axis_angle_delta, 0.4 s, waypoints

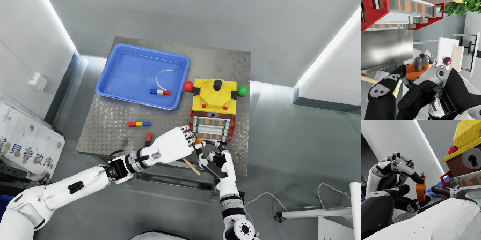R 436 -65 143, 53 81 24, 79 -36 -50, 34, tips -5 107 213, -5 159 205, -15 117 145, -33 120 143, -51 125 142. L 441 -58 142, 12 -84 -54, 5 -53 84, 29, tips 86 96 177, 87 157 181, 74 120 126, 90 120 117, 107 125 111. Camera 220 -48 799, 40 9 -91, 21 -98 0

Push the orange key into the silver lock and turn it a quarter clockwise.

right position: 0.4 0.8 0.2; rotation: -0.80 -0.43 -0.42 0.3; gripper: 0.0; thumb: 0.0 1.4 -0.5; index: 0.0 -1.0 -0.4
left position: -0.1 -0.1 0.0; gripper: 0.0; thumb: 0.0 -0.1 0.0
